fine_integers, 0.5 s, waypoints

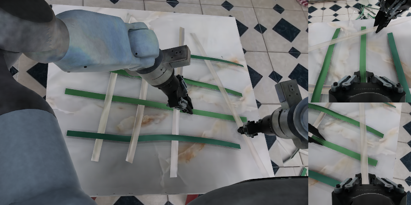R 392 -241 18, 35 8 -93, 20 -98 0, 17. L 459 -107 10, -10 -61 -78, -99 17 0, 15. Camera -2 207 862, 48 -21 -85, -10 -98 19
39212,-24141,1792,-30345,-3107,-5628,1654,45886,-10743,1040,16550,-19620,5793,1503

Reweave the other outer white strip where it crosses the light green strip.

39537,-31322,1778,-29366,-6644,-5466,48,45974,-10535,1042,16564,-19623,5778,606
